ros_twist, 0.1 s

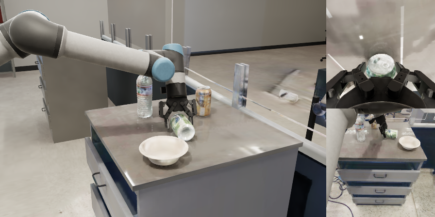R 832 -81 22, -11 -39 -91, 96 -27 -1, 77. Camera 296 -971 476, 44 83 -35, 89 -46 0

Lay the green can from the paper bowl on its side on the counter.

twist: {linear: {x: -0.098, y: 0.001, z: 0.164}, angular: {x: 0.02, y: -0.34, z: -0.23}}
gripper: {position: 0.085}
